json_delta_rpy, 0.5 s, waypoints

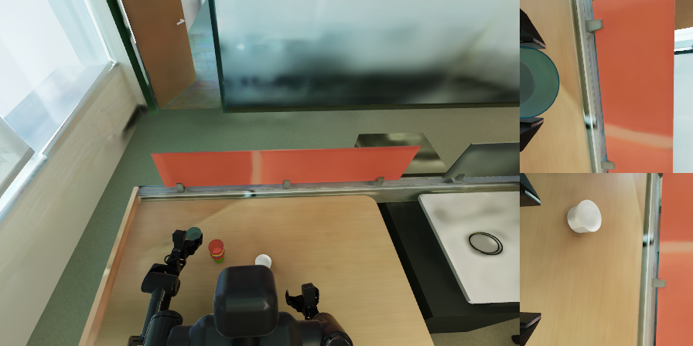R 258 -224 172, 81 13 -58, 15 -99 -1, 107. L 504 268 252, 89 -21 -41, -23 -97 0, 77. Camera -94 -27 1415, 64 -3 -77, -4 -100 1

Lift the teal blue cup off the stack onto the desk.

{"left": {"position": {"x": 4.4, "y": 26.7, "z": -66.7}, "rotation": {"roll": 0.2, "pitch": 0.5, "yaw": 0.1}, "grip": 0.59}}
